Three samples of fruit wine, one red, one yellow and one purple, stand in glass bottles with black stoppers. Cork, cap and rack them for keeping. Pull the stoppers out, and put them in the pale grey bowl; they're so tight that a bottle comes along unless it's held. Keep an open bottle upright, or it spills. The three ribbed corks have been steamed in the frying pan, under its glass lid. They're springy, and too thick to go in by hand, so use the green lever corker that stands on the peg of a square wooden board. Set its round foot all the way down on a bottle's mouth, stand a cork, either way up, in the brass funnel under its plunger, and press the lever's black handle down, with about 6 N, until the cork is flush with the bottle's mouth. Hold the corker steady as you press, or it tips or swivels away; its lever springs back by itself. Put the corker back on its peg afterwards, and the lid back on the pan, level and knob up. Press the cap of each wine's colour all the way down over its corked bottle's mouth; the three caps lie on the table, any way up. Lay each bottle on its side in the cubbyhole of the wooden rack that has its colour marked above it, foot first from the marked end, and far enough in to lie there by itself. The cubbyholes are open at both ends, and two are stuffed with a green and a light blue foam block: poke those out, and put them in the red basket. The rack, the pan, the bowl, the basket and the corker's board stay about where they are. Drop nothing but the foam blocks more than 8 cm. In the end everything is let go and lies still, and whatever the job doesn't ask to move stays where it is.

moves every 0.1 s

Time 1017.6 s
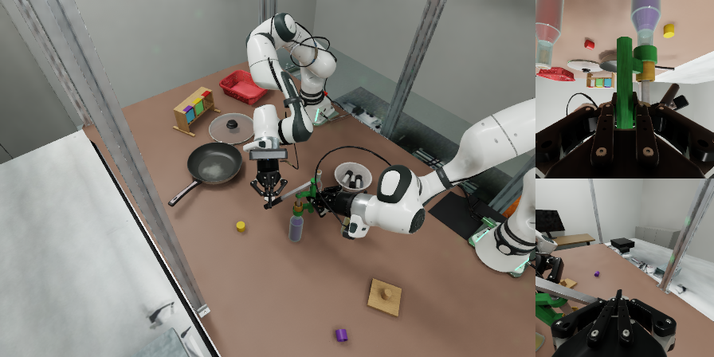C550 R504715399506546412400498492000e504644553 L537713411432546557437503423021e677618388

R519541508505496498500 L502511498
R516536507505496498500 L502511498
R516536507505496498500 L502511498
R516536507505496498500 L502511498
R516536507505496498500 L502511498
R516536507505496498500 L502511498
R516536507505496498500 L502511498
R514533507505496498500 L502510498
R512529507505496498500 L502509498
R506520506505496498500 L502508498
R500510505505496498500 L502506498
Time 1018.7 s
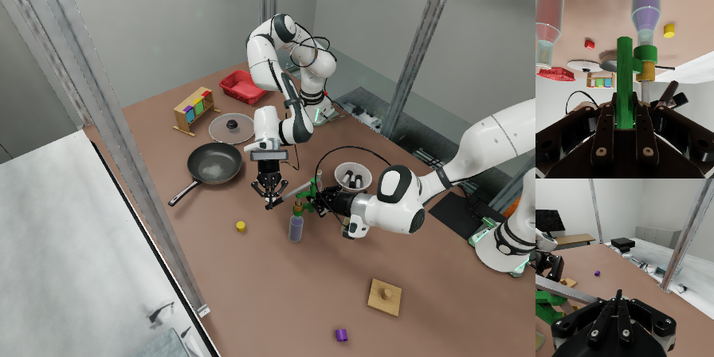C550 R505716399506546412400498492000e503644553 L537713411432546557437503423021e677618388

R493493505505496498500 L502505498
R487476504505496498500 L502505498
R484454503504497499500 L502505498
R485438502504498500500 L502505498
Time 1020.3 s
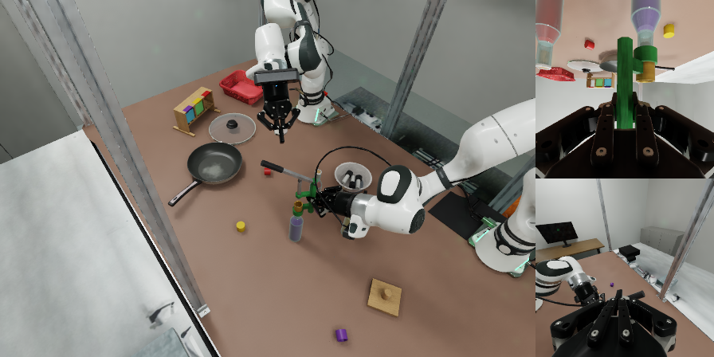C550 R511657416513553416401505488008e519618584 L537713411432546557437503423021e677618388

R474533568515503472540 L502482498
R476536572516503467540 L502474498
R477536576517504465540 L502465498
R478534579518504464540 L503457499
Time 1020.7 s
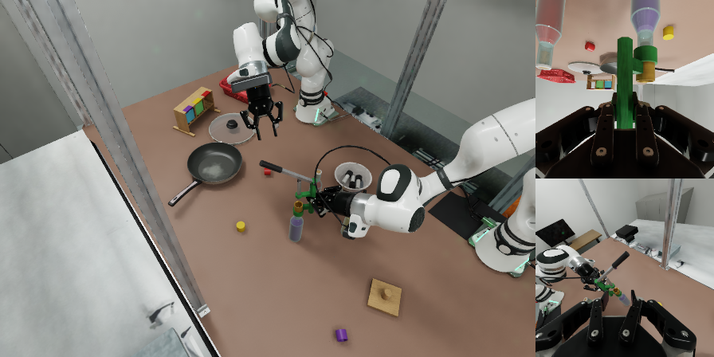C550 R501672437523565428405532498056e515619598 L537712410434548557436503423021e678618388

R479532580519506466534 L504448499
R480531579521507468522 L505442498
R481531577522508472510 L513447492
R480532576523510474500 L521456486
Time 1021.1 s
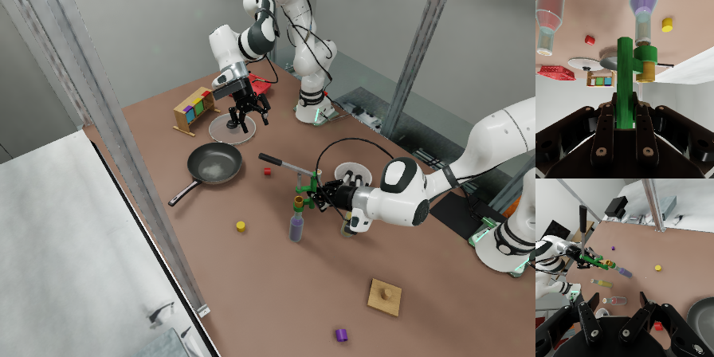C550 R492686462538573443418555516084e512622610 L537704410433548557437503423021e682616387

R479535574524511478500 L538474474
R477536574525512480500 L552490464
R476538574526513483500 L568501454501500501490
R473539575528514487500 L577506449
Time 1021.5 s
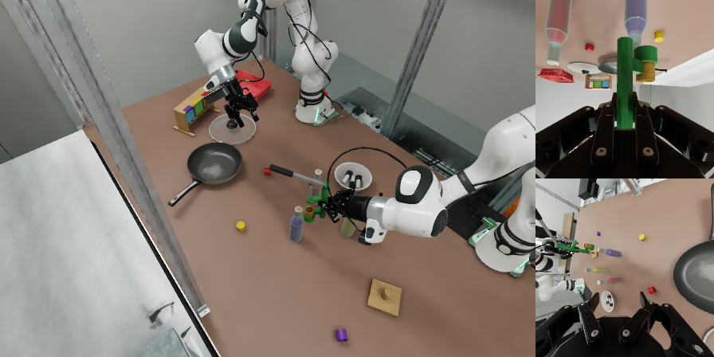C550 R485700485548577457434563540084e513623615 L548707399433550555438503421021e688613385

R470541576529515492500 L583507447502500503490
R468542577530515495500 L585506447502500504490
R466543578530515499500 L585505450502500504490
R467545579530515501500 L584505451502500505490
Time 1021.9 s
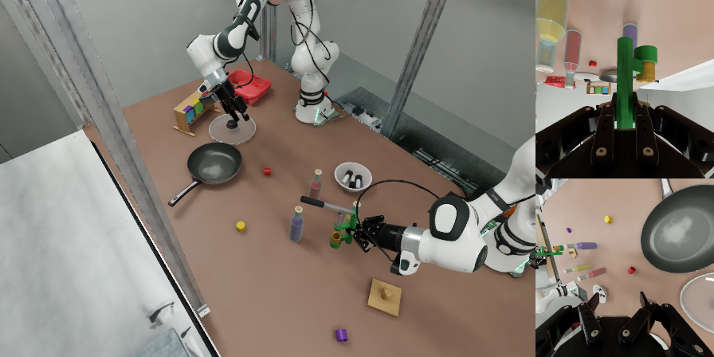C550 R475714508549583472446554565084e516620614 L569717380432550554440504420021e698610381

R467545580529516503500 L582506453502501504490
R468545581529516504500 L580507454502501504490
R469545582527517505500 L575507457502501504490
R469544582525517507500 L571506459502501504490
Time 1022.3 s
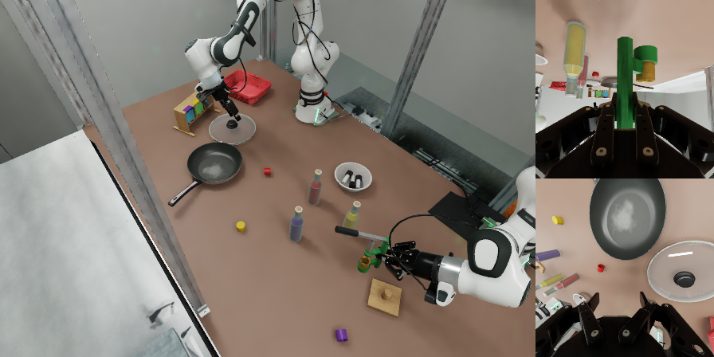C550 R466729531543589486459533585084e520617610 L591726363431549554440504420021e704609377

R470543578523517508500e516488476 L563503465502501504490
R470543574520517510500 L555501470501501504490
R472539567518516510500 L543499478501501504490
R475536560515515510500 L534500485501502503490
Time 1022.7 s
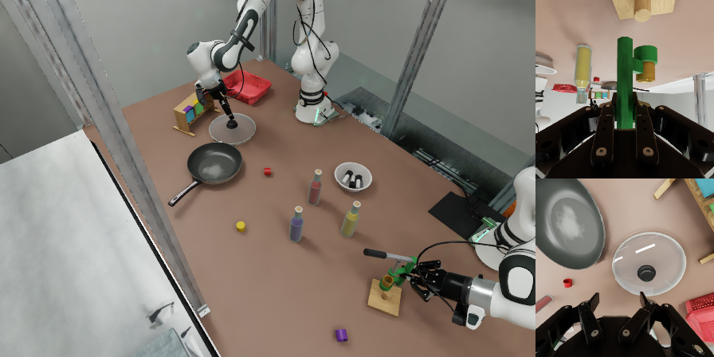C550 R457742554535594497473513595084e522616607 L606732352430548553442503419021e707609374

R480532548512513509500 L523502493501503503490
R484530540510511508500 L516505498501503502490
R491527528507508506500 L510509502501503502490
R496526518505505504500 L506511504501503502490
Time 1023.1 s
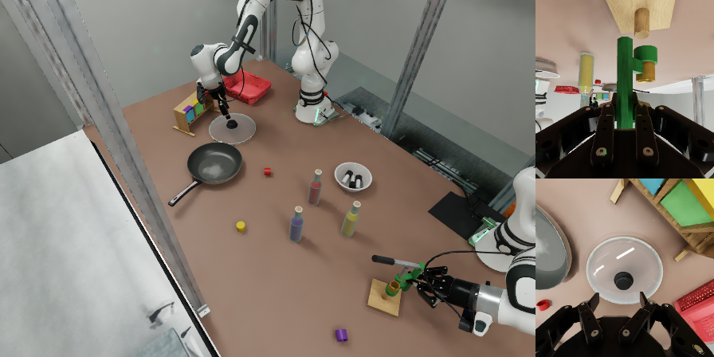C550 R452751568528596502484503599084e521616608 L611736350430547553441503419021e705610372

R500522507503503503500 L503509504501502502490
R502519500 L500506502501501502490
R502513495 L497500499502500503490
R501509494 L495496499502500504490
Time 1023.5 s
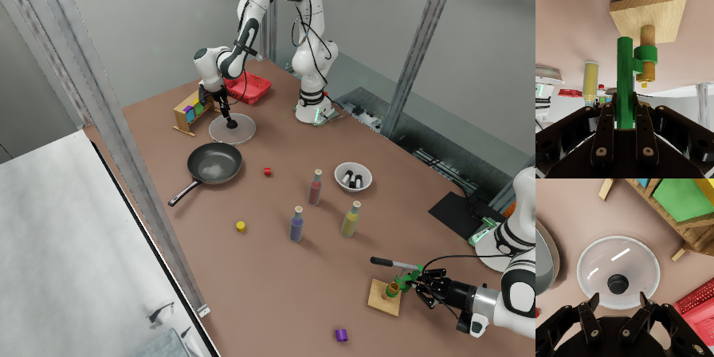C550 R452756570526597504485500599084e521617608 L613741351431548554440504420021e700611370

R499506494 L495492498501500504490
R498505495 L496491498501500503490
R498505495 L497491498
R499505494 L497491499
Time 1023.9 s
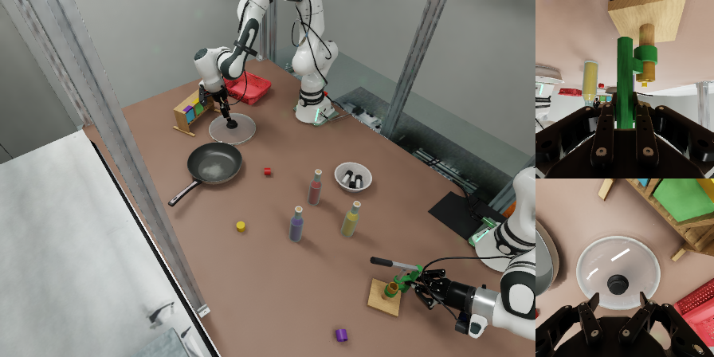C550 R452756570525597504485500599084e520617608 L612742351431547555439504421021e699612370

R499504494 L497491499
R499503495 L497491499
R498501498 L497491499
R498499499 L498492499
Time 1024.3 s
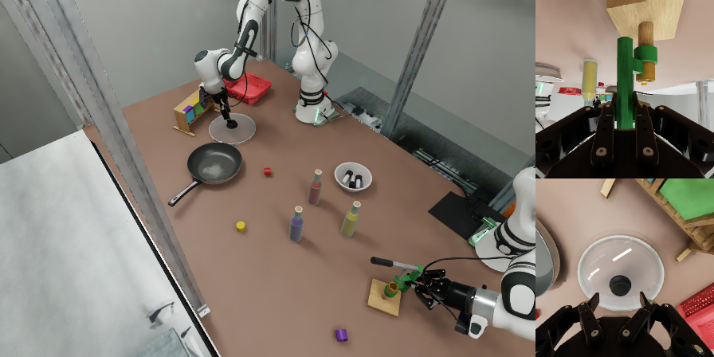C550 R453758569526597503486501599084e519618609 L612741350431546555439504421021e699612370

R497498500 L499493500
R498497501 L499495501
R499498501 L500496502
L500497502
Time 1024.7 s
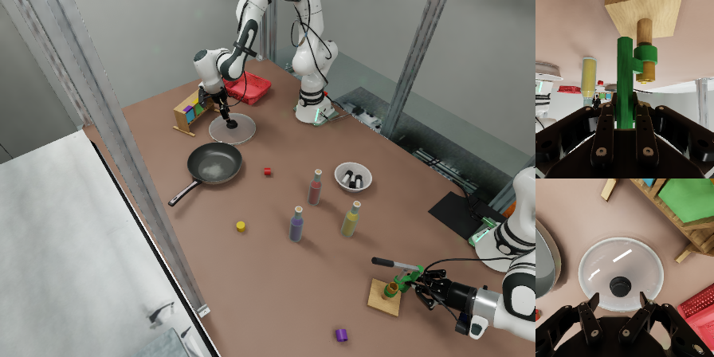C550 R452757568525597503486501599084e519618609 L612740350430546555439503420021e699612369

L500497502
L500497502
L500497502
L500497502
L500498502
L501499502
L501500501
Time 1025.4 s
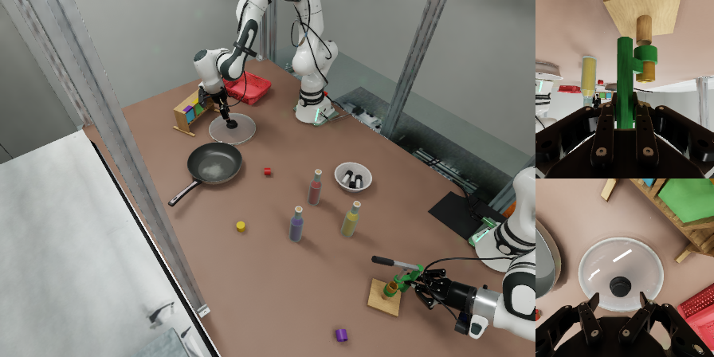C550 R452757569525597503486501599084e519618609 L611739350430545555439503421021e700611370

L502501501
L502501501
L502501501
hold
hold
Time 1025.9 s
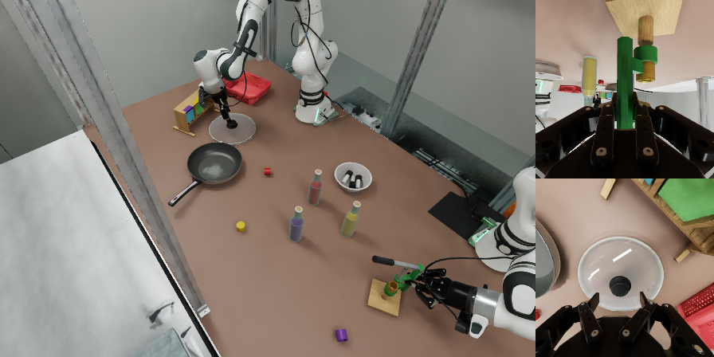C550 R452757569526597503486501599084e519618609 L612739351430545555439503421021e700611370

hold
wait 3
R501502500 L500501500
R502505500 L500502500
R504513500 L500504500
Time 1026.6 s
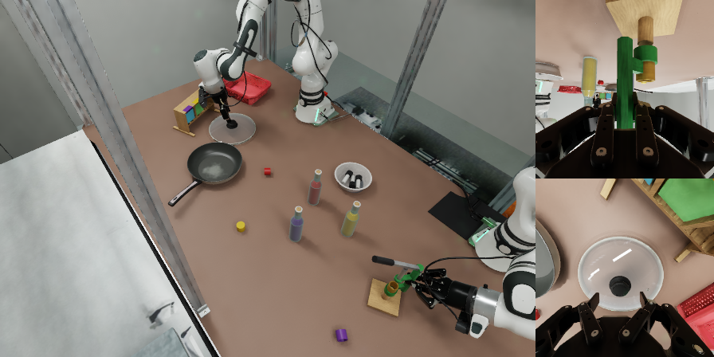C550 R452757569526597503486500599084e519618610 L612739351430546555439503420021e700611370

R506521499 L500506500
R508527498 L500507500
R509531496 L500507500
R507529494 L500507499
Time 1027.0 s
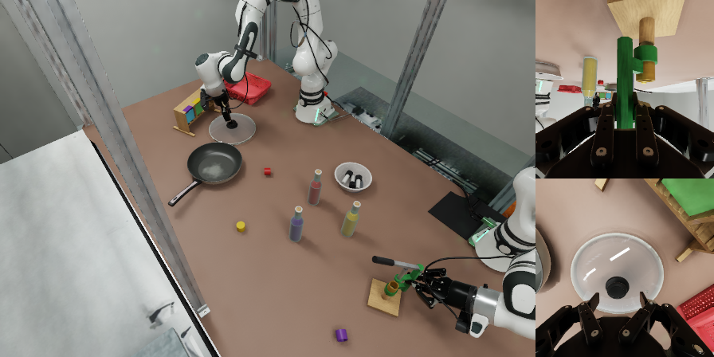C550 R454762570526596506484498599084e517619610 L612740351430545555440504420021e700611370

R505524494 L499507499
R503517494 L499506499
R502512494 L499506499
R501509494 L499506499
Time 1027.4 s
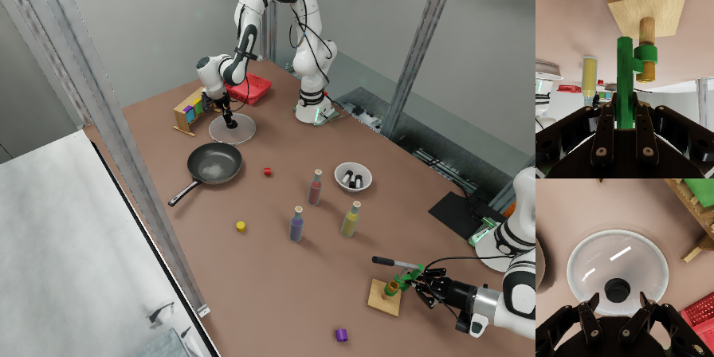C550 R455765570527596505484500599084e514621612 L612740351430545555440504420021e700611370

R500508495 L499506499
R500508495 L499507499
R500508495 L500506499
R502508496499501501460 L499505499
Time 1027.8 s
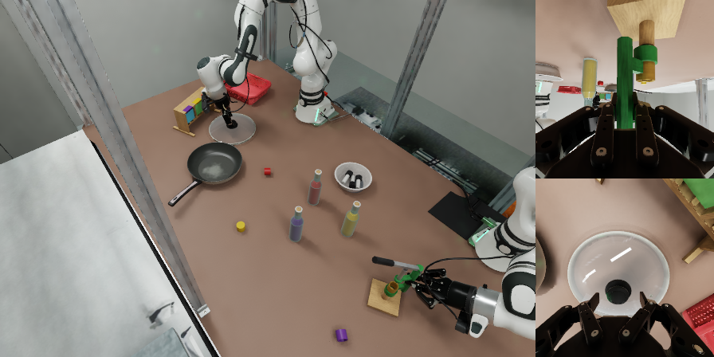C550 R455766569526597504485500599084e514621612 L612741351430546555440503420021e699612370

R502506497499501500460 L498502499
R502504498499500500460 L498500499
R500501500500500500460 L497498499
R500498500500500500460 L498498499
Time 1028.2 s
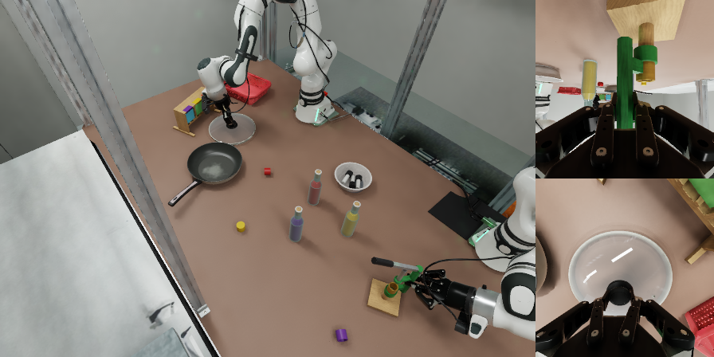C550 R454766568525597504485500599047e514621612 L612742351430546555440503420021e699612369

R503498502500500499460 L498499500
R503498503500500499460
R502498503500500499460
R503498503
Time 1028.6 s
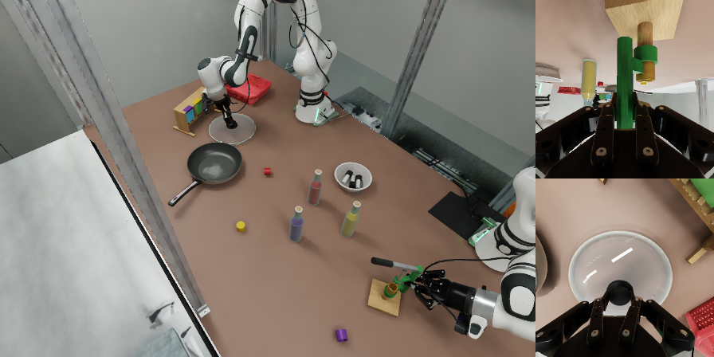C550 R455766568525597504485500599047e514621612 L612741350430546555440503420021e698612369

R502498503
R503498503
R502498503
R503498503
R503498503
R502498503
R502498503 L501500499
R503498503 L501502499
R502498503 L501503499
R502496503 L501506499
R502494503 L500509499
R502489503 L500512499
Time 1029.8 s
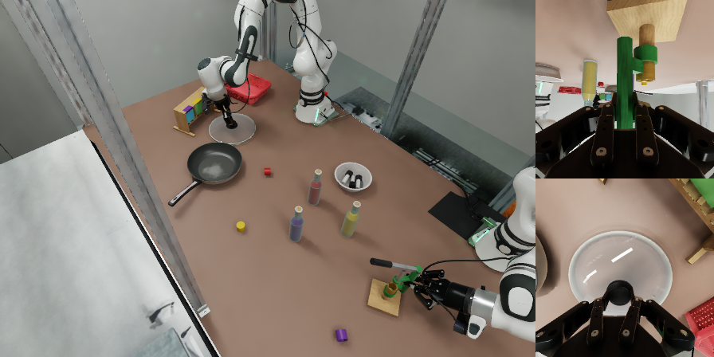C550 R455766568525597504485500599047e514621612 L612743351430546555440504420021e697612369

R502483503 L500514499
R502473503 L500515499
R502463503 L501515499
R501452501500502499490 L502513499
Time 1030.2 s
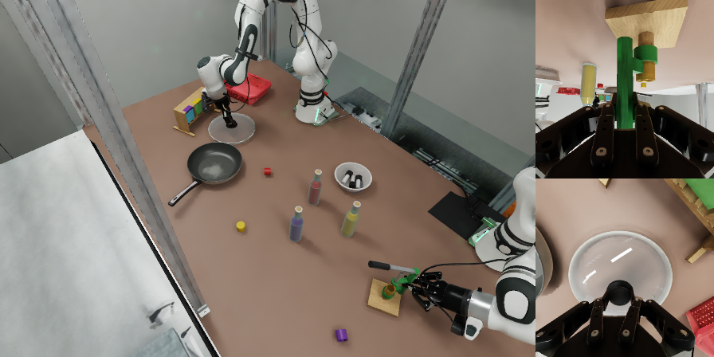C550 R454764567525597502486502599047e516620612 L611746351430546555440504420021e693614367

R500444501501502499490 L502510499
R494440491502506499490e540474459 L502506499
R489439481503508500490e534478459 L502504499
R482441461503512500490 L502504499
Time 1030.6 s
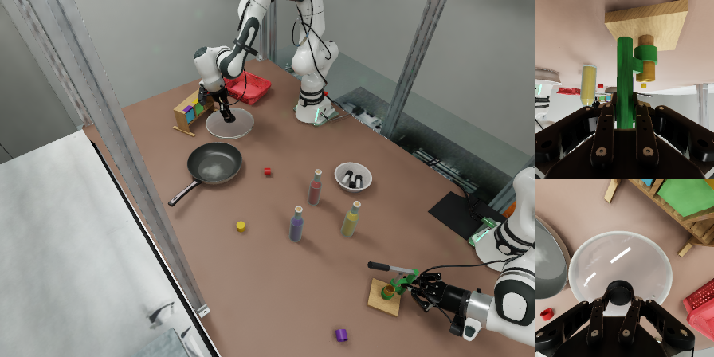C550 R452752564525597500494502600047e522616606 L611747351430545555440504420021e692614367

R477443443502515500490 L502504499
R476449425501519499490 L502504499
R476455413499521498490 L502504499
R479465405497522496490 L502503499
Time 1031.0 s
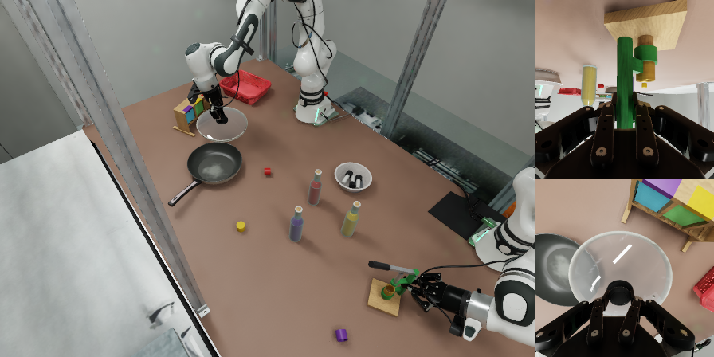C550 R446741544521598500512498599047e520616601 L611747351430545556439503421021e692615366

R482473403496521495490 L502503499
R485483408496520494490e458526483 L501503499
R487489413497519495490e460527478 L501503499
R490496425498517495490 L501503499
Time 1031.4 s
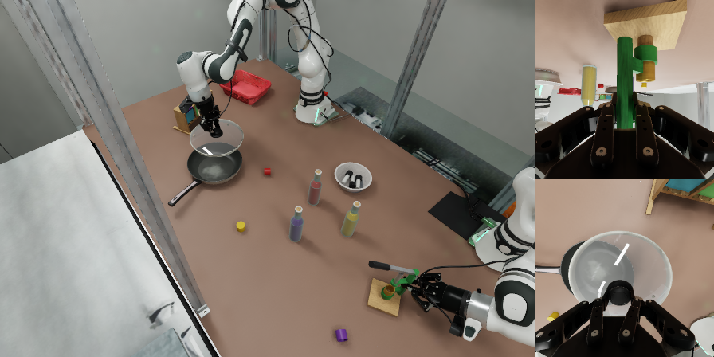C550 R443739517522597493533500594047e509623596 L611747351430545555439503421021e692615366

R492499434498516496490 L502503499
R492504449498513498490 L502503499
R491507461498511499490 L502503499
R490510475498507500490 L502503499
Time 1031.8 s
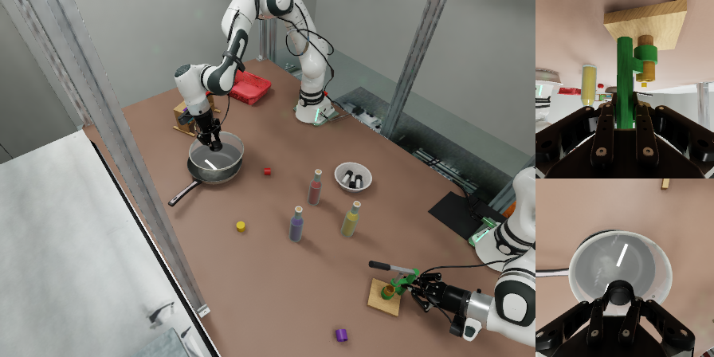C550 R444745503524597489545499589047e502629590 L611747351430545555439503421021e692615366

R491511484499505500490 L502503499
R490508490 L502503499
R491506493 L502503499
R491500493 L502503499
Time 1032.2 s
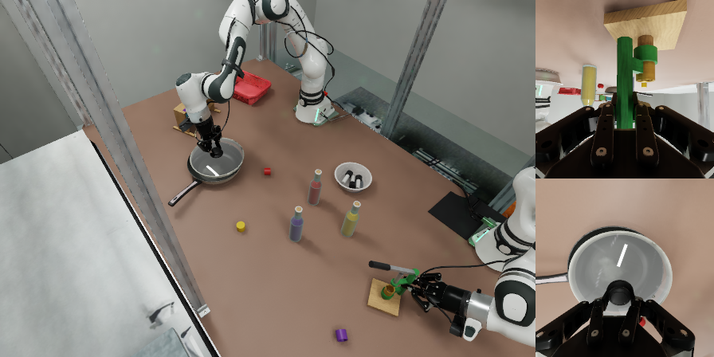C550 R444752501524596489548498588047e498632589 L611747351430545555439503421021e692615366

R491495494 L502503499
R491490493 L502503499
R491486494 L502503499
R492484494 L502503499
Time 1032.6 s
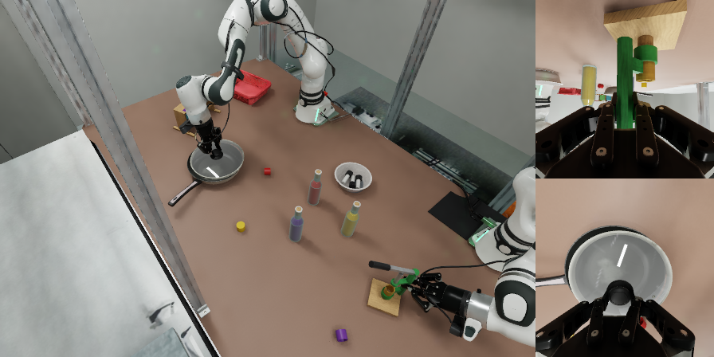C550 R443754501524596488548498588047e497634589 L611747351430545555439503421021e692615366

R492484494 L502503499
R492484494 L502503499
R492485494 L502503499
R494486495 L502503499
R497489497 L502503499
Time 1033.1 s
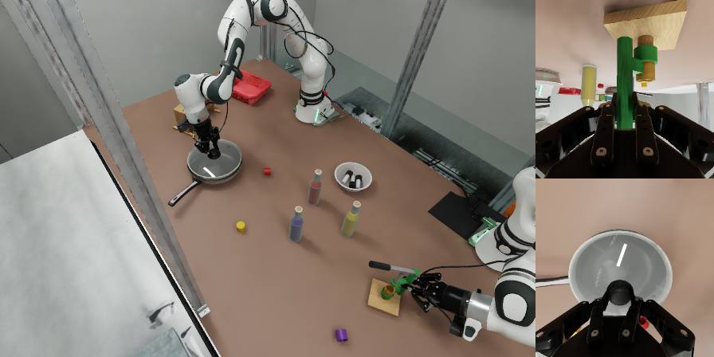C550 R441752499522597487549500587047e497633588 L611747351430545555439503421021e692615366

R501492499 L502503499
R504495502 L502503499
R504498502 L502503499
R503499503 L502503499
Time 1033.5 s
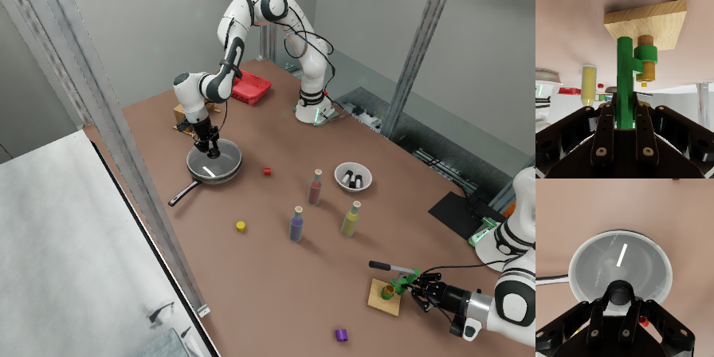C550 R441750499523597488548500588047e497633588 L611747351430545555439503421021e692615366

R502499503 L502503499
R501499502 L502503499
R501499502 L502503499
R501499502 L502503499
R501500502 L502501499
R501502502 L501499499
R501505503 L501499499499499499530
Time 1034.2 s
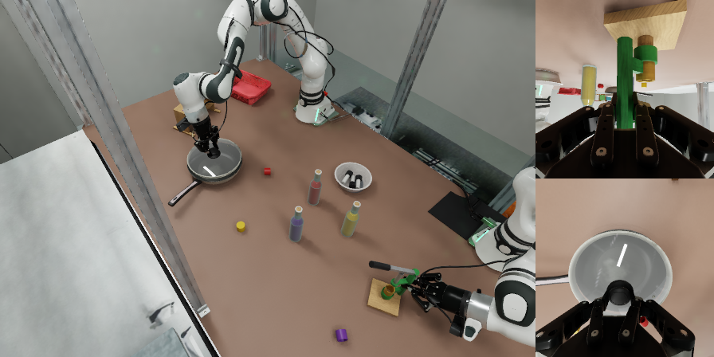C550 R441750499523597488548500588047e497633588 L611747351430545555439503421021e692615366

R500509503 L502499499499499499530
R501513502 L502499499499499499530
R501517502 L501498501500500500518
R500519500 L504495501500500500506
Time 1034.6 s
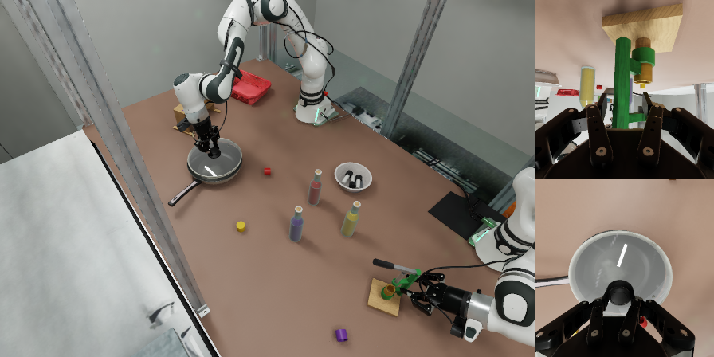C550 R441752501524596489549498587047e497634589 L611748350430546554440503420051e692615366

R499521498 L506494499
R498520495 L513489493
R498519494 L520484489
R497516493 L526480486
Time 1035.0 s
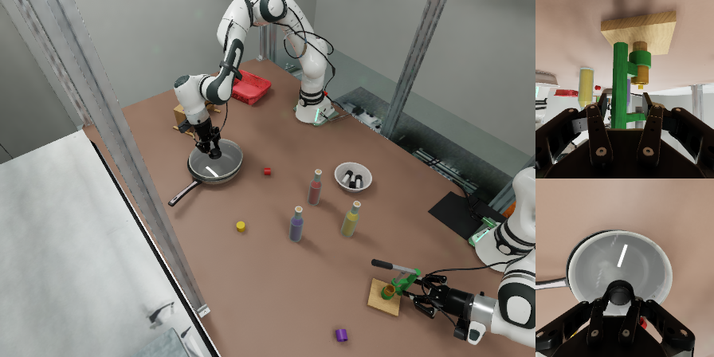C550 R442754502525596488549498587047e497634589 L614748347429546553441503419051e692614366

R497514493 L530475485
R497513493 L525472489
R497513493 L521473494
R497513493498499502529 L514477502503502500500
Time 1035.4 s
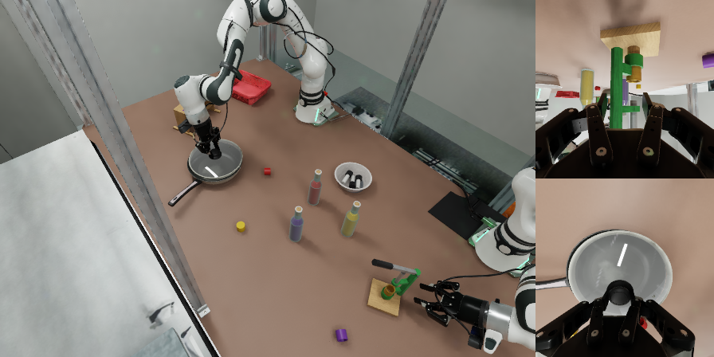C550 R442754501524596488549498587047e496634589 L619745341429547552441501419051e696614365

R497513494499499502529 L510481507503502500500
R498512496499499501529 L508484509503502500500
R499511499500499500522 L508486509503502500500
R501507502500499499510 L508486509503502500500
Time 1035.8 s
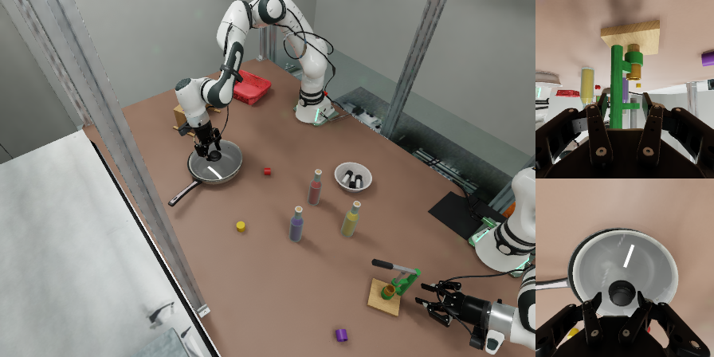C550 R441757499523596487548500588076e495636588 L620744341429546553441501419051e698613365

R500503502 L508486509502502499500
R499498502 L507487507
R498496501 L504488505
R498496501 L502492503
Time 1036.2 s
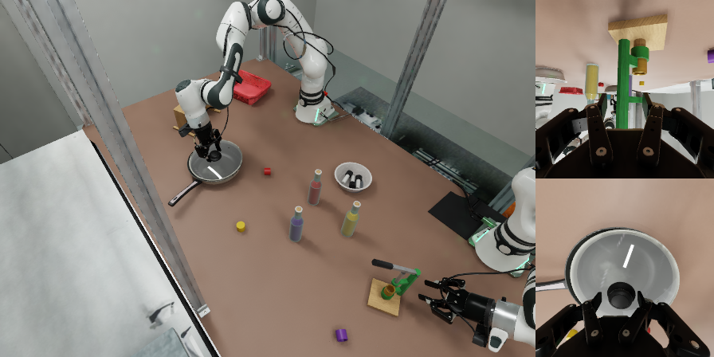C550 R441758499523596487548500588076e495636588 L621741343430545555440503420051e701612367

R499496501 L500498502
R500497502 L500502501
R501498502 L499505500
R502498502 L499506499
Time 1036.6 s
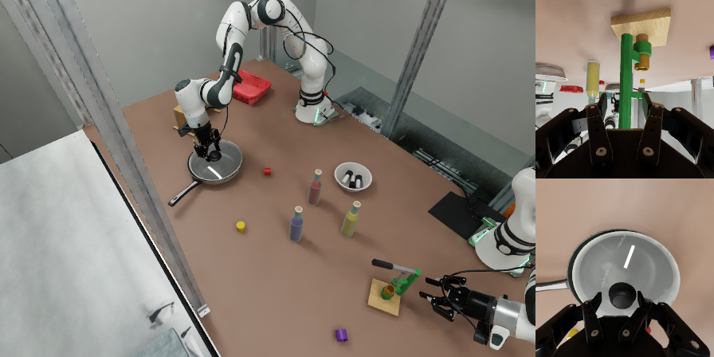C550 R441758499523596487548501588076e495636588 L622740344429545555440503420051e703611368

R502498502 L499505498
R502494502 L499505497
R502489502 L499504497
R501477502 L499503497
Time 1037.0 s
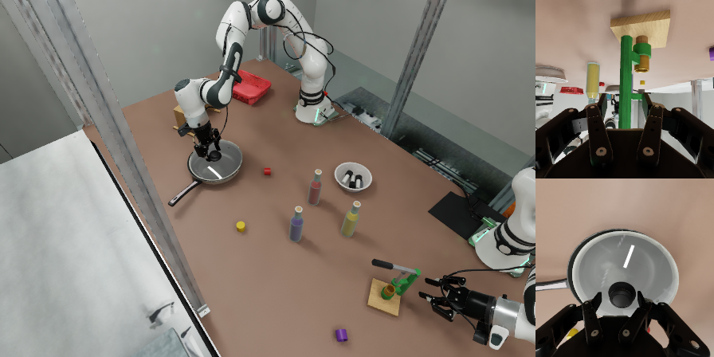C550 R441757499523596487548500588076e495636588 L622740344430546554440503420051e703611368

R501467502500500501500 L499503498
R500458505501497504500 L499503498
R500453507502495506500 L499503498
R496456514505488512482 L499503498
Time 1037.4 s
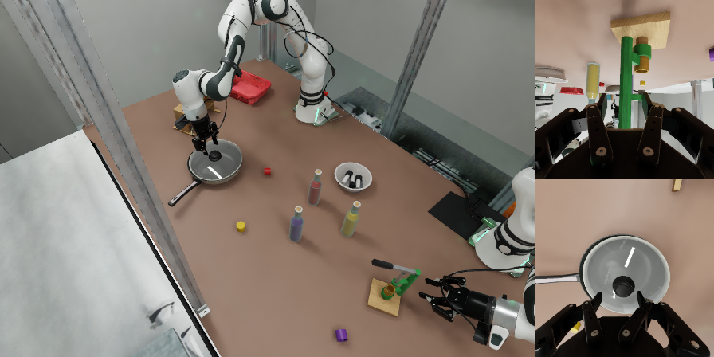C550 R439746500520597489544501590076e499632589 L622741344430546554440503420051e702611368

R493461521508483518482 L499502498
R486470534513475525483e549462490 L498501498
R483476545517470529500 L498500499
R479483554521467531500
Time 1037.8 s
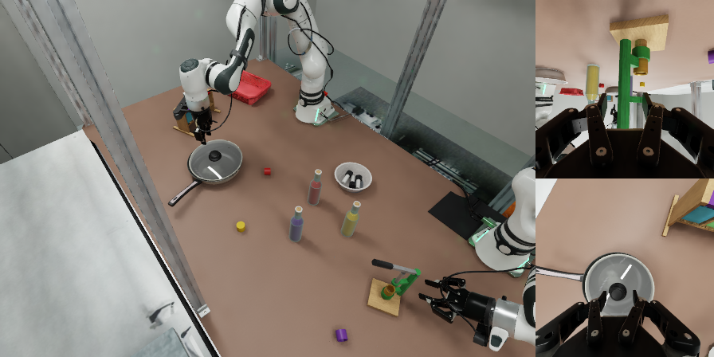C550 R433737508498600503520497598058e509624587 L622741343430547554440503420051e701612367

R476486559524465532500 L499498501
R477490561527465530500 L499498501
R479493560529466528500 L499498501
R482496558530469525500 L499498501
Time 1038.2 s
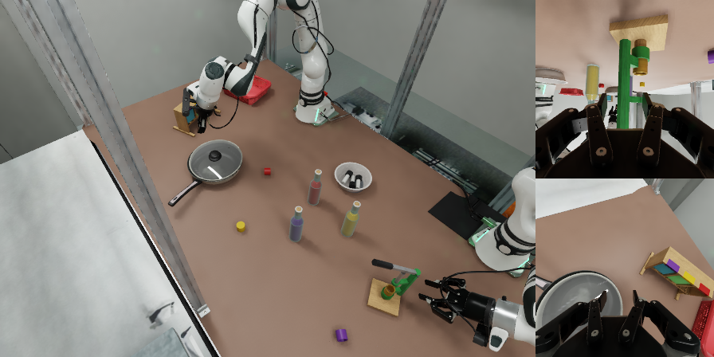C550 R423734525463590524489470595058e519617586 L622741343430546554440503420051e701612367

R485498555530471522500 L499498501
R488501552531475519500
R491503550532477518500
R493507551534479517500
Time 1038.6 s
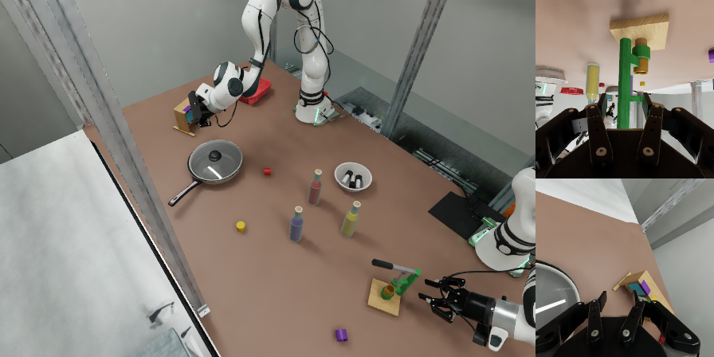C550 R416734542437567538475436572058e522616585 L621741343430546555440503420051e701612367

R495509550536481517500
R497515546537484515500
R499522540536486513500
R500528531532490510500
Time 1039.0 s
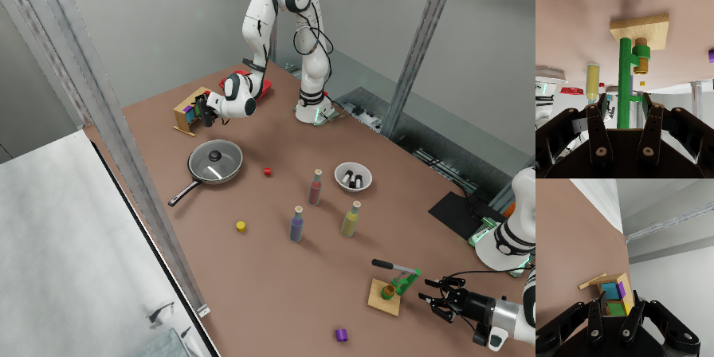C550 R412734557420537547479409536058e518619583 L621741343430546555440503420051e701612367

R501532524528492508500
R498531518521495506500e465528482
R496529515517496504500e470526484
R491522513511498502500
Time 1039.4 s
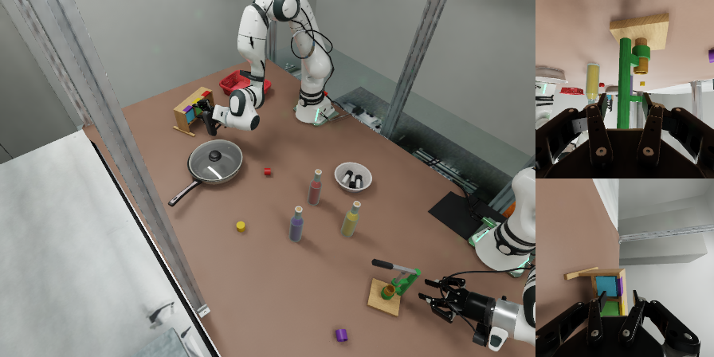C550 R411741563415518549486402512058e508626580 L621741343430546555440503420051e701612367

R487515511506499501500
R487511509
R489509508
R494509505
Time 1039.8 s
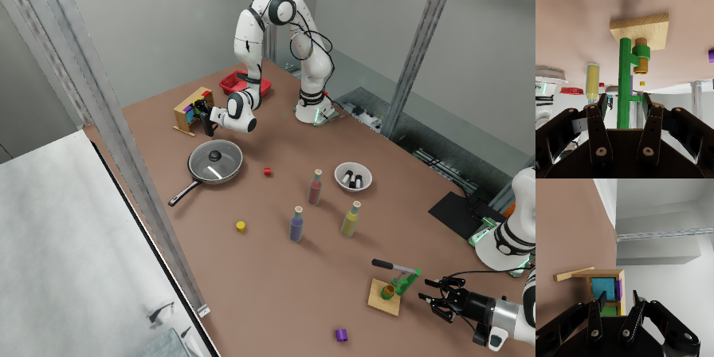C550 R406741566414514550488401508058e505628579 L621741343430546555440503420051e701612367

R499511502
R501512501501499497500
R502513501501499497500
R502513501501499496500
